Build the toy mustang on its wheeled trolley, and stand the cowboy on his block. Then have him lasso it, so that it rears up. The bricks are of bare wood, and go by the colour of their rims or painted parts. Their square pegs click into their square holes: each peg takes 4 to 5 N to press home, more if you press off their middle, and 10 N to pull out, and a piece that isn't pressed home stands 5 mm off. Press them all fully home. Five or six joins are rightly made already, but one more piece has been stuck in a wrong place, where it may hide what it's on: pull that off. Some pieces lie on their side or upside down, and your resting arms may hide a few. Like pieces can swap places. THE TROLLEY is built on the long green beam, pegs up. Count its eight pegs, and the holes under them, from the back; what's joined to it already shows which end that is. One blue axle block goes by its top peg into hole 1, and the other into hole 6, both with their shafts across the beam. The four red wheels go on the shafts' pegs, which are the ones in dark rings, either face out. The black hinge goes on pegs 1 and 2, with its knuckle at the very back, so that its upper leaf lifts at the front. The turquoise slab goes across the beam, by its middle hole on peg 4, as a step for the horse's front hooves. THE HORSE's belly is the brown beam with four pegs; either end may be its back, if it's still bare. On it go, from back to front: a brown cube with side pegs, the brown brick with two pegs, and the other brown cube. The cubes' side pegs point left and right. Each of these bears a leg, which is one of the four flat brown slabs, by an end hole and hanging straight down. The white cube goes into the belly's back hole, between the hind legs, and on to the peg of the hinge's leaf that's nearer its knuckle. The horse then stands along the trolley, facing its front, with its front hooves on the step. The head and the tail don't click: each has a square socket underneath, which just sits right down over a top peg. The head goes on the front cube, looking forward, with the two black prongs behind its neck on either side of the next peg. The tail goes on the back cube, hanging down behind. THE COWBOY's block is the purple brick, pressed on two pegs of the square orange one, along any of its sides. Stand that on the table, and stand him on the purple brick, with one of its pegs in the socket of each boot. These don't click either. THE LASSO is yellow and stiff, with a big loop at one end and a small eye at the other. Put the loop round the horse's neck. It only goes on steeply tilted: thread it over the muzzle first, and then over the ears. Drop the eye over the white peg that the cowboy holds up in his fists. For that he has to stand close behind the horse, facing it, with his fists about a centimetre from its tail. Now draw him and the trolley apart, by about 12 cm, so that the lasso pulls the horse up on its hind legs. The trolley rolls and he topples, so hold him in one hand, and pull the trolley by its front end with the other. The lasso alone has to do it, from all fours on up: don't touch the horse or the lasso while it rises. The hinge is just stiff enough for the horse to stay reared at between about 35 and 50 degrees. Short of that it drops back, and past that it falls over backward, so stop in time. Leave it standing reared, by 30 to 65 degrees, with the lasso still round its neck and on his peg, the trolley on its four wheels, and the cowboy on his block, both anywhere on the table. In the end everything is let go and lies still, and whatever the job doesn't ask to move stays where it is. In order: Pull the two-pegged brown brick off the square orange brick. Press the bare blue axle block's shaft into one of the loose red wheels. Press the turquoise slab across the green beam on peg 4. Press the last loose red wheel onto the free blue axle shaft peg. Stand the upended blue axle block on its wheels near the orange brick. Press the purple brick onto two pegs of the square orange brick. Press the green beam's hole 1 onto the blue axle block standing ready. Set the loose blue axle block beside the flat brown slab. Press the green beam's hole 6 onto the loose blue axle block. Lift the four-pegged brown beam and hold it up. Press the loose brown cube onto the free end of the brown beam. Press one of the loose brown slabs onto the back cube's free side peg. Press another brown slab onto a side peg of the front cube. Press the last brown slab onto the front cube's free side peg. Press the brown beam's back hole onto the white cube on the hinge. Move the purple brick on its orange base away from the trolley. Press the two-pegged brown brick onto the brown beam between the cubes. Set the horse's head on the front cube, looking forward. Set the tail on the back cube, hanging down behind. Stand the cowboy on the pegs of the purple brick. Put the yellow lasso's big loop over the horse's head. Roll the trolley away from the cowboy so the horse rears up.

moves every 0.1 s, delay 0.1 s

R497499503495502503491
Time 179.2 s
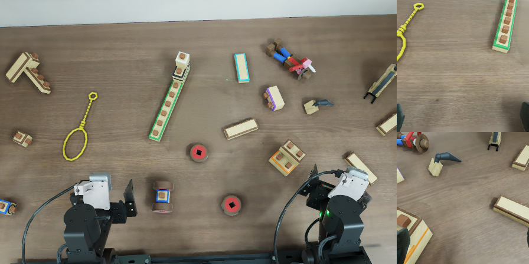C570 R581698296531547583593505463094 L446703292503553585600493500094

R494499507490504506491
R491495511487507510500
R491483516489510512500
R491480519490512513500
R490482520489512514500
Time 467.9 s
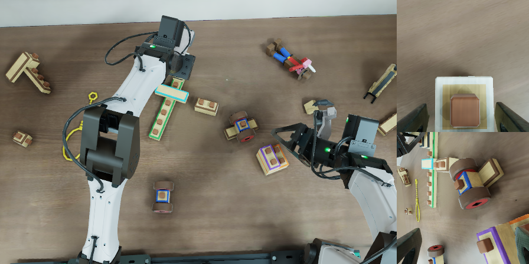C570 R551699320432556548557581486074 L485714383517586548595499467053

R500494500 L505512506
R500497500 L504515503
L504514503
L503512503
L504511504
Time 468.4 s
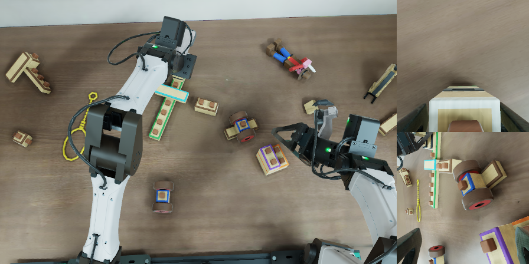C570 R551697320432555549557581487074 L486717385517586548595499467053

L503510503
L503508502
L503506500
L502504500
L502504500
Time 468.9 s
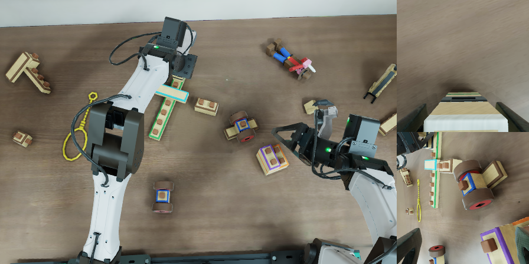C570 R550697320432555549557581488074 L487719387518586548594499467053

L502504499
L502504499
L502505499
L502505499
L502505499
L502504499
L502504499
L502504499
L501504499
L501504499
L500504500
L500504499
L500503500
L500502500
L500502500
L500502499
L500503499
L500502499
L500502499
L500502499
L500502499
L500502499500500500460
L500502499500500500460
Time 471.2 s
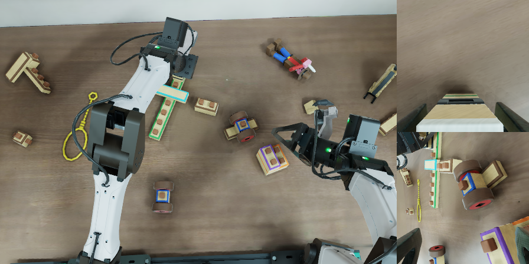C570 R550697320432555549557581487074 L487719387518586549594499467042

L499503499499500500468
L499503499499500501470
L499503499499500500470
L499502499500500500469
L499503499
L499503498
L499503498
L499503498
L499503498
L499503498
L499503498
L499503498
L499503498
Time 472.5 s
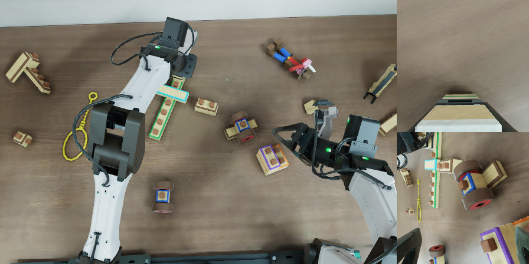C570 R550697320432555549557581487074 L487719387518585549594499467031

L499503497
L499503497
L501488496500501500490
L503472494501503500490
L505457493503504500490
L508442492505505499490
L515438484507511498490
L520435478508515498490
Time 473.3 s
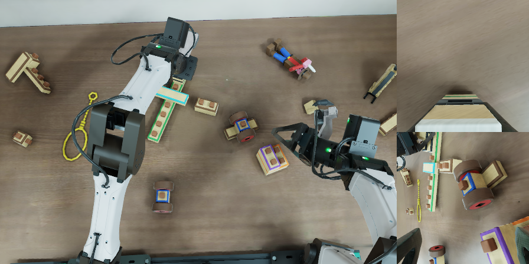C570 R550697320432555549557581487074 L488718384517587546594500466031

L521441473507517498490
L523452467505519498490
L523463461503521498490
L521469464503520498490
L522467464503520498490
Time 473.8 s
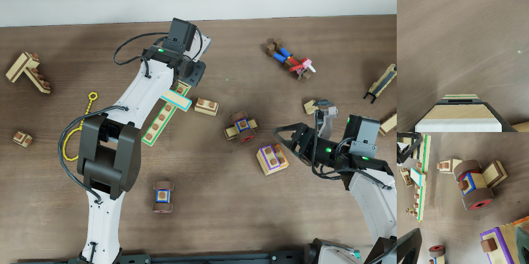C570 R550697320432555549557581487074 L495707373525586544586501449031

L523464462503521497490
L522464464503520497490
L522465461503520497490
L522467459503521497490
L520470461502519497490
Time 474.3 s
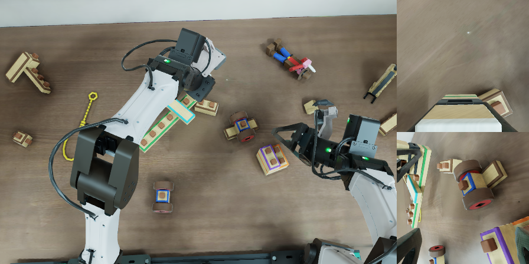C570 R550697320432555549557581487074 L503703360534587537573501432031

L521469460502520497490
L521469458501521497490
L519470460501520497490
L521468461502520496490
L520468462503519496490
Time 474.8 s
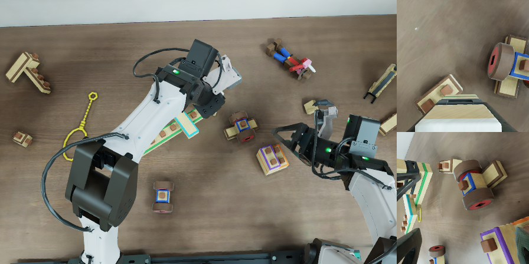C570 R550697320432555549557581487074 L511699345540588526555499416031

L519469463503519496490
L513471472503514495490
L511482481502511495490
L510490486502508496490
L511494488501507496490
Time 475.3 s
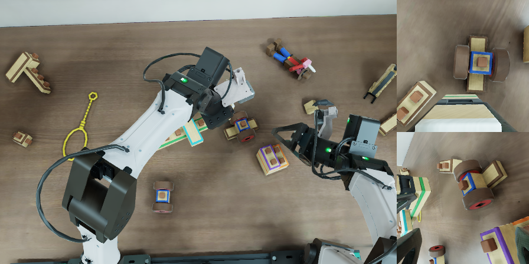C570 R550697320432555549557581487074 L517696337544587521543500410031

L511495488501506497490
L509495490501506497490
L508497490500505497490
L507498491500505497490
L507499491499505498490
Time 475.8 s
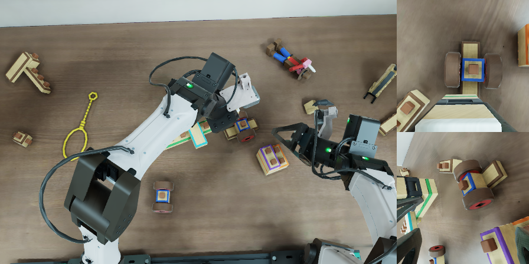C570 R550697320432555549557581487074 L520698336546586521539501408031

L507500491499505498490
L506500492499505498490
L504500492498504498490
L503500492498504498490
L503500492498504498490
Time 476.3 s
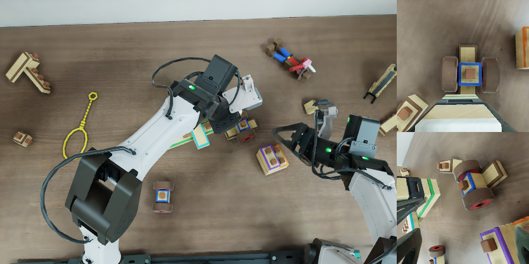C570 R550697320432555549557581487074 L521698335547586521538502408031

L503500492498503498490
L502499493498503499490
L502499493498503499490
L502499493498503499490
L502499493498503499490
L502499493498503499490
L502499493498503499490
L502499494498503499490
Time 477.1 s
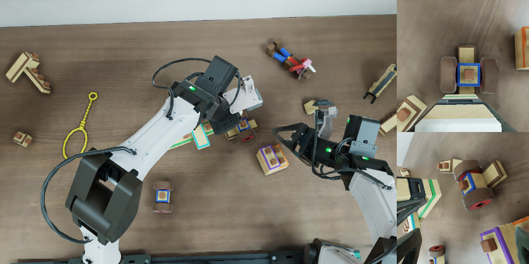C570 R550697320432555549557581487074 L522698335547586520537501407031

L501498496499502498490
L501498498
L500498498
L500498499
L500498499
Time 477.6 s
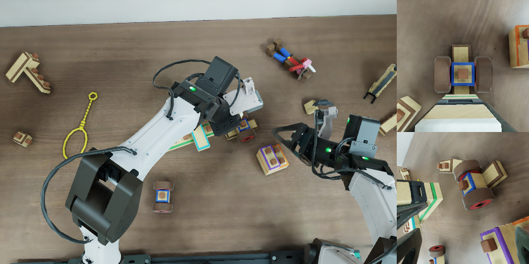C570 R550697320432555549557581487074 L522699333548586518536499407031

L500497500
L500497500
L500497500
L500497500
L500497500
L500497500
L500496500
L500496500
L500496501
L507496503
L514496505
L518496506
L519495509501500499490
L514493509
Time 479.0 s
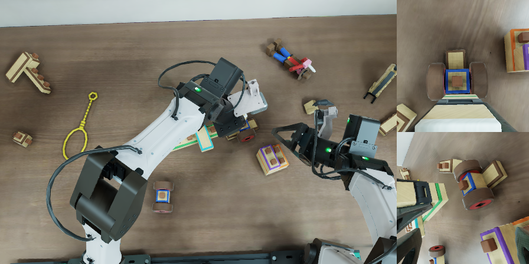C570 R550697320432555549557581487074 L525700333549586516533499406031

L511494510
L510496509
L510498508
L510500508
L510498509
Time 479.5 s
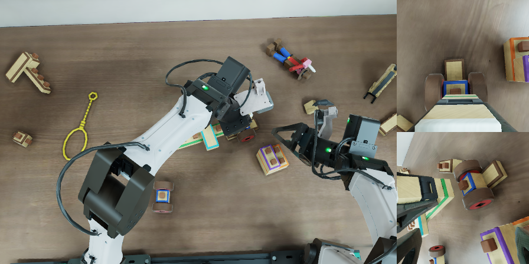C570 R550697320432555549557581487074 L529701333549586515532498405031

L508496510502498499490
L506493510502497499490
L505492510502497499490
L505492509502497499490
L505493509502498499490
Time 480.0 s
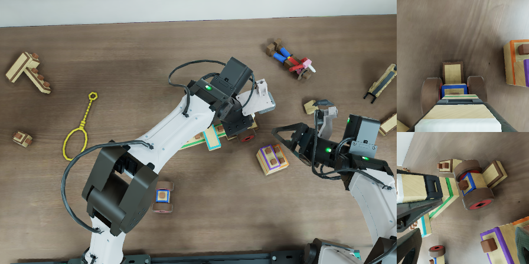C570 R550697320432555549557581487074 L530701334549586515532498405031

L504494508502498500490
L504494508502498500490
L504494508502498500490
L504494508502498500490
L503495507
L503495507
L503495507
L503495507
L503495507
L503495507
L502495506
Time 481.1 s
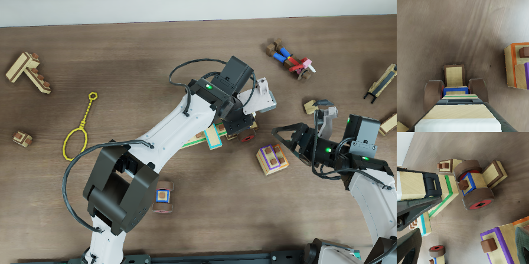C570 R550697320432555549557581487074 L531701335550585516533499405031

L501497504
L500499503
hold
hold
hold
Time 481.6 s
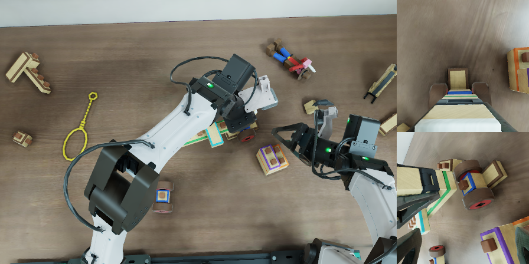C570 R550697320432555549557581487074 L531700336550585517533499406031

hold
L499503501
L499506501
L499508500
L499511500
L498513499
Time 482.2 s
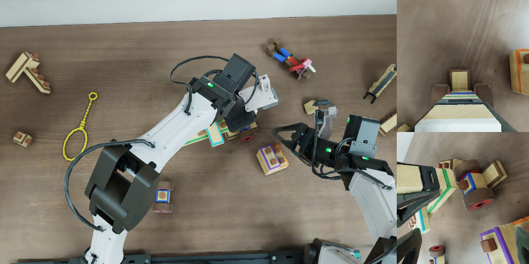C570 R550697320432555549557581487074 L532700337550585518534500406031

L497514497
L496514496497499501490
L495513495497499502490
L495513495497499502490
L495512495
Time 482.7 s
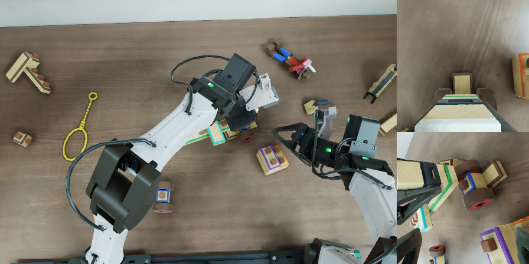C570 R550697320432555549557581487074 L532700338550584519534501406031

L495512495
L495512495
L495512495
L495512495
L496510496
L498505498
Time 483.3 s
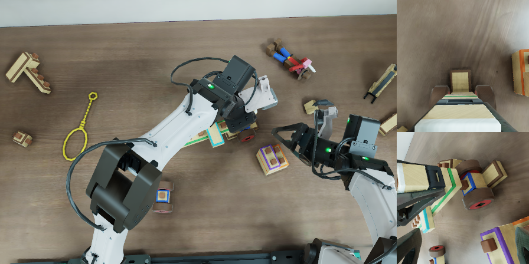C570 R550697320432555549557581487074 L531703336549585518535499406031

L499502499
hold
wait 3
L500503500
L499505500499500500490
L499506499
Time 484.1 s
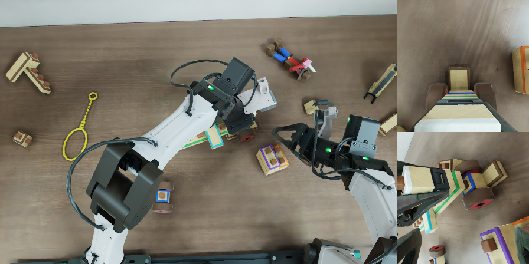C570 R550697320432555549557581487074 L531704336549585517535499406031

L499508499498500501490
L499510499
L499509499498500501490
L499506499
L500503500
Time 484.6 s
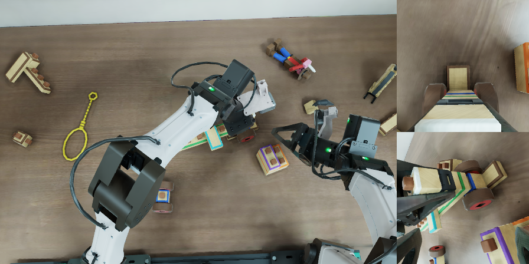C570 R550697320432555549557581487074 L531706336548586516535498406031

L499503500
L500503499
L500503499
L500503499
L500503499
L499503499
L500503499
L500503500
L500503500
L500503500
L500503500
L500503500
L500503500
L500502500
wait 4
L495512497498500503490
L491521494497499505490
L488528492496499507490
L485533490495499508490
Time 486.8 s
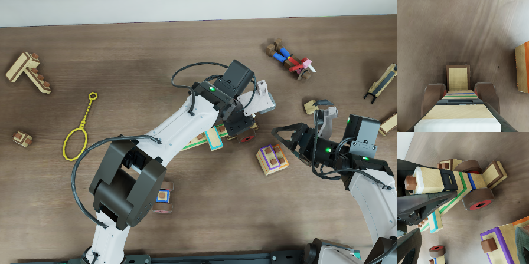C570 R550697320432555549557581487074 L531707336548586516535498406031

L484536489495498509490
L483538488494498510490
L481541487494498510490
L481543486493498511490
L479546485492498512490
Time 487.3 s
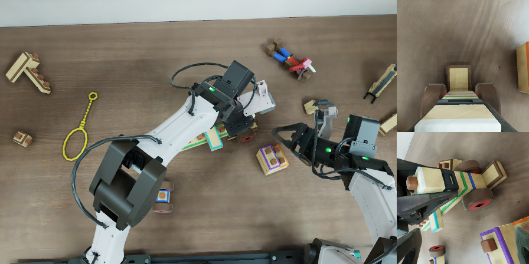C570 R550697320432555549557581487074 L531707336548586516535498406031

L478548485492498513490
L477550484491498513490
L476552484491498514490
L477552484491498514490
L477552484491498513490
L477552484491498513490
L477552484491498514490
L477552484491498514490
L477552484491498513490
L477552484491498513490
L477552484491498514490
L484534489494499509490
L492516494498499504490
L499499499500500500490
L505483502503501496490
L504469502504502495490
L503455500505503494490
L503441500507503493490
L505428502510504490490
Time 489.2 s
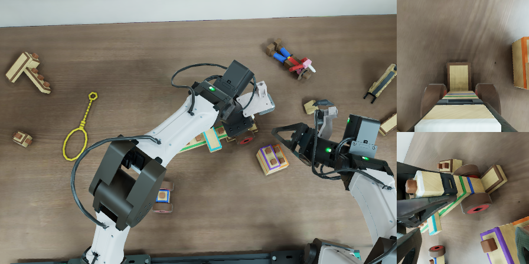C570 R550697320432555549557581487074 L530707334546588513535496406031

L498432492512510487490
L491440481513516485490
L488453478511516487490
L484471473508518489490
L483483469507519490490
